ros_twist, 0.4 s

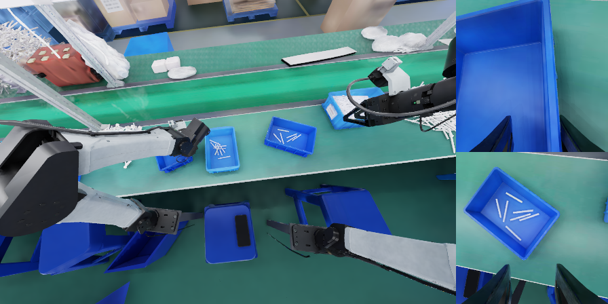R 343 -329 239, 40 27 -88, 38 -92 -11, 38. L 317 261 38, 45 51 -73, 52 -82 -25, 37. Camera 57 -7 562, 41 9 -91, 10 -99 -5

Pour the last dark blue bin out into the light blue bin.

right_twist: {linear: {x: 0.174, y: 0.098, z: -0.187}, angular: {x: 0.32, y: -0.05, z: 1.22}}
right_gripper: {position: 0.038}
left_twist: {linear: {x: -0.001, y: -0.006, z: 0.199}, angular: {x: -0.18, y: 0.13, z: -0.26}}
left_gripper: {position: 0.077}
